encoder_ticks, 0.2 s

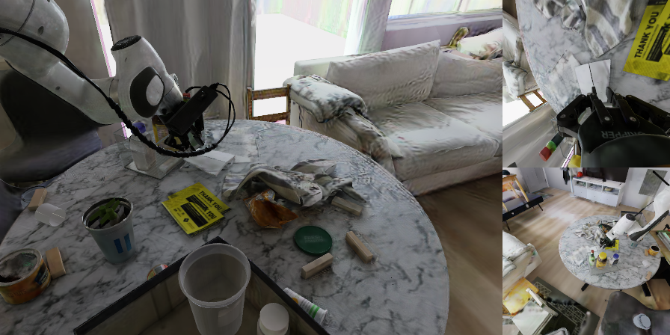R joints 3 43 2 -92 -24 159 -62, 787 71 88, 41 -9 -91, -91 4 -41, 31. Camera 235 -514 571, 67 47 -58, 58 -81 1
2086,2541,2075,1006,1780,3854,1337,31

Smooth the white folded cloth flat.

2066,2465,2102,965,1789,3805,1314,31
